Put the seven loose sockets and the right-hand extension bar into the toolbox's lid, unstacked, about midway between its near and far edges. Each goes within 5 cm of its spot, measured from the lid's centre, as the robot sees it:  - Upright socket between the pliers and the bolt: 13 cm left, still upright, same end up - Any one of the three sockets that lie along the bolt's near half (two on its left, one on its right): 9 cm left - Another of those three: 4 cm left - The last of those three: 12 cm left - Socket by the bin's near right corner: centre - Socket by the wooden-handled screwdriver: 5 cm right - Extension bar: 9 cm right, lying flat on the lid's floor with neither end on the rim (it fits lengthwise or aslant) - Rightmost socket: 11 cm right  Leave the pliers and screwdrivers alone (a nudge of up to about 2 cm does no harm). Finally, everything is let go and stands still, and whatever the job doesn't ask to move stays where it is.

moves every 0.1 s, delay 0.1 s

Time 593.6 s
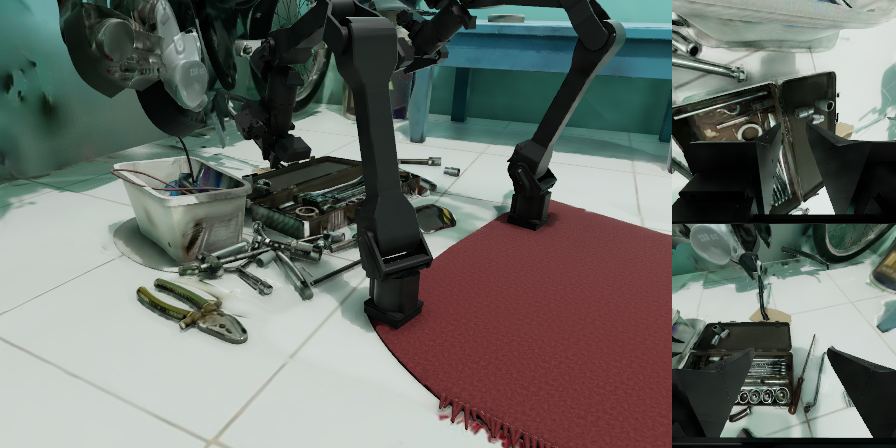C524 R530528540444566550567501574086 L463568486475592529443462573028

L512502447500492502500
L514507447501492501500
L514510448501492502500
L514513451500492502500
L514516454500493502500
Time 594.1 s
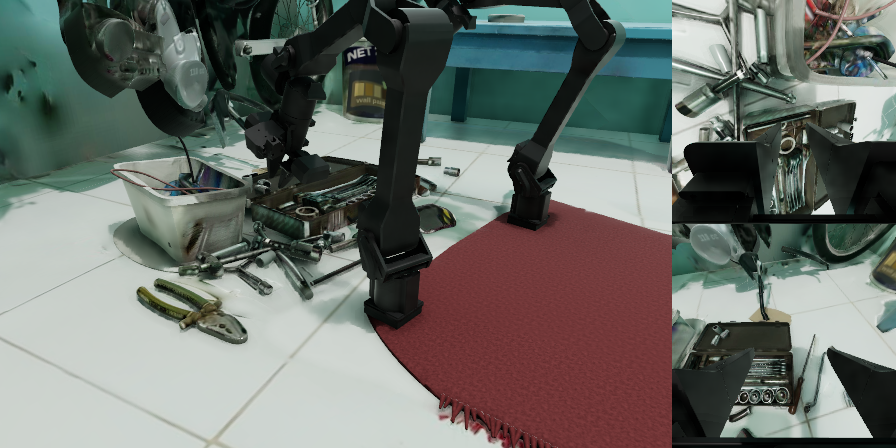C524 R530528540444566550567501574086 L470571460468591525435460564028

L514518457500493501500
L513519462501494501500
L512519467501494501500
L510517472500495502500
L507514478500496502500
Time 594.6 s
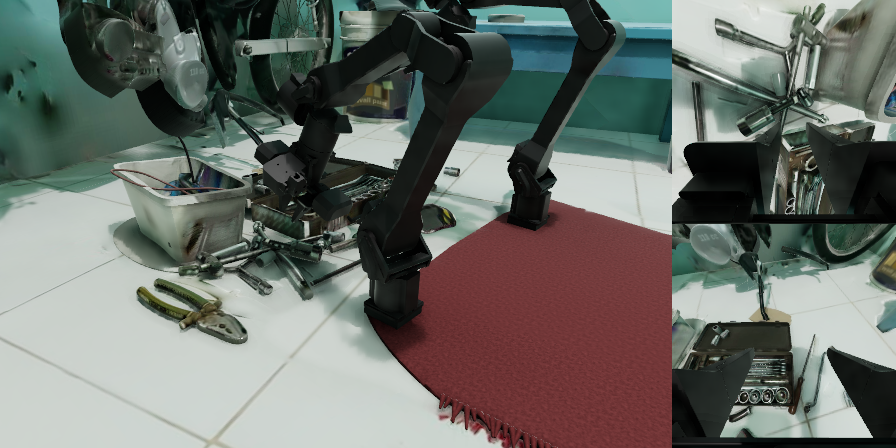C524 R530528540444566550567501574086 L477580441463590522429458557028

L505511485
L503507491
L501503497
hold
hold
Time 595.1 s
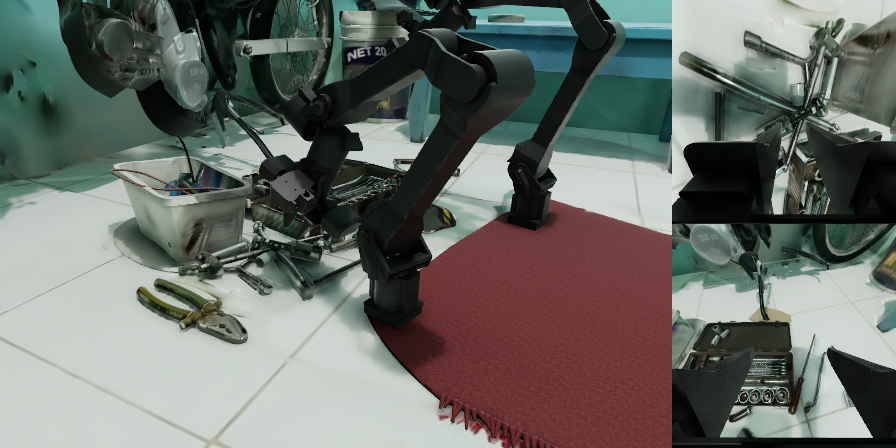C524 R530528540444566550567501574086 L478583437462590521429457555028

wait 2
L495502498
L490504496
L490504496500499500500
L490505496
L489506496
